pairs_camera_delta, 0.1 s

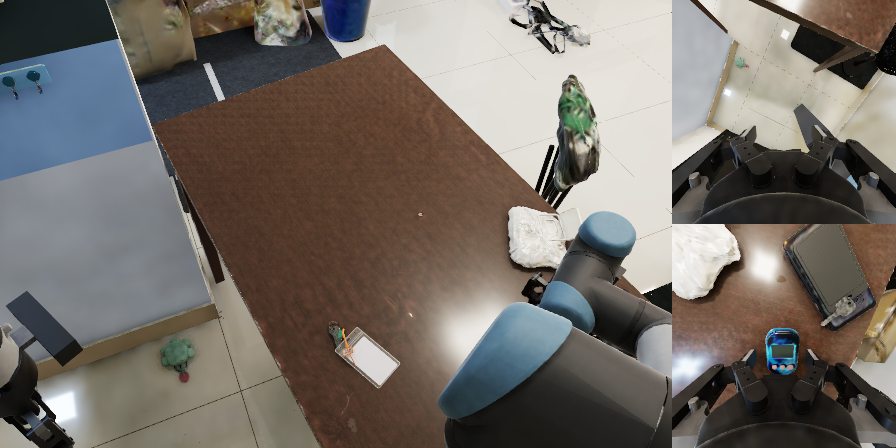R 408 189 1034, 1 61 79, 68 58 -46, 76. L -355 239 657, -2 63 78, 77 50 -39, 85. Camera 967, 0 -61 -79

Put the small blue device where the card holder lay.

R: position x=+2 y=+4 z=+4 rotation rx=-0.4 ry=+0.1 rz=+0.6 grip=-1
